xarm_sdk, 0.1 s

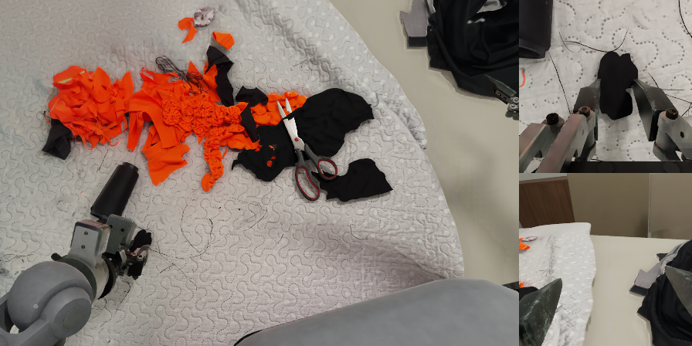R 424 -450 214, 89 36 -27, 37 -93 -1, 88. L 312 226 16, 37 -21 -91, -50 -87 0, 28. Camera 109 44 897, 31 -7 -95, -23 -97 0
right.set_servo_cartesian([424.3, -449.9, 213.6, -177.8, -74.4, 19.6])
right.set_gripper_position(850)
left.set_servo_cartesian([312.4, 226.3, 16.4, 179.8, -25.1, -29.9])
left.set_gripper_position(275)

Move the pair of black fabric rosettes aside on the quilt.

left.set_servo_cartesian([312.4, 226.1, 16.2, 179.7, -25.1, -29.9])
left.set_gripper_position(0)
